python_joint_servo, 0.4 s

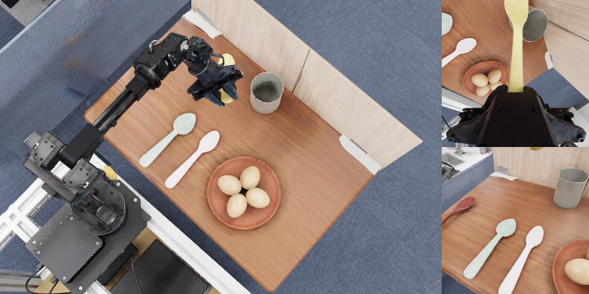R joints 5 -3 11 -31 77 -47, 308 -58 212, 13 -53 -84, 81 -43 40, 19. Camera 51 -298 1210, 17 18 -97, 67 -74 -2
arm.servo_j([0.085, -0.048, 0.185, -0.541, 1.337, -0.814])
arm.gripper.move(0.019)

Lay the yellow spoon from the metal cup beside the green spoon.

arm.servo_j([0.251, -0.228, 0.370, -0.484, 1.376, -0.387])
arm.gripper.move(0.000)
